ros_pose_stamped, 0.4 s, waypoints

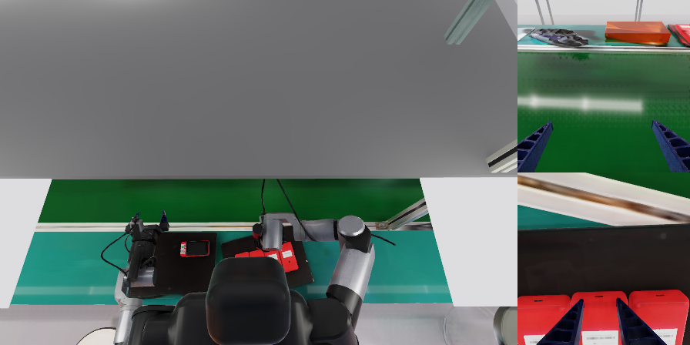R 295 -103 37, 9 2 -100, 19 -98 0, 33. L 436 399 118, 96 4 -26, 4 -100 0, 103. Camera 58 -42 1281, 43 -2 -90, -4 -100 0
right_pose: {position: {x: 0.2952, y: -0.1034, z: 0.0375}, orientation: {x: -0.994, y: -0.098, z: -0.048, w: 0.005}}
right_gripper: {position: 0.0334}
left_pose: {position: {x: 0.4360, y: 0.3986, z: 0.1178}, orientation: {x: -0.793, y: -0.017, z: -0.608, w: 0.011}}
left_gripper: {position: 0.1034}

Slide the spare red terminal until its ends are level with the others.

right_pose: {position: {x: 0.2717, y: -0.1073, z: 0.0906}, orientation: {x: -0.994, y: -0.100, z: -0.048, w: 0.006}}
right_gripper: {position: 0.1031}
left_pose: {position: {x: 0.4359, y: 0.3988, z: 0.1178}, orientation: {x: -0.794, y: -0.017, z: -0.608, w: 0.012}}
